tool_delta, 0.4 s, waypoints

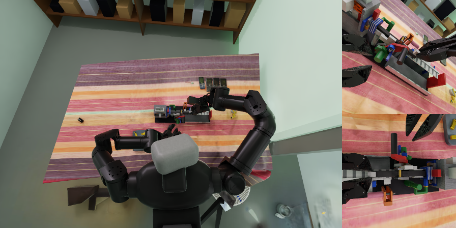R 137 1174 381, -37 93 1, 2 0 100, 12. L 14 1194 269, 36 67 65, 54 42 -73, 21. Camera 1286, -1 96 30, 100 2 0

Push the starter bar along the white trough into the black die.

R508499503500500500488 L500500500500500500501
